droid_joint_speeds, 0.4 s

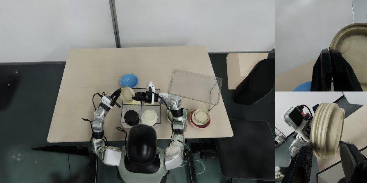R joints -71 -28 6 14 78 69 28, 315 54 269, 8 100 -6, 82 -10 -56, 36. L joints -27 35 19 -22 -40 26 -29, 346 136 277, 74 -59 32, -58 -80 -12, 3. Camera -122 11 1078, 50 3 -86, 5 -100 -1

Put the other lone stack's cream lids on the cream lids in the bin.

[0.00, 0.01, 0.00, -0.01, -0.02, -0.01, 0.01, 1.00, 0.05, 0.03, 0.09, -0.07, -0.07, 0.05, -0.01, 0.78]
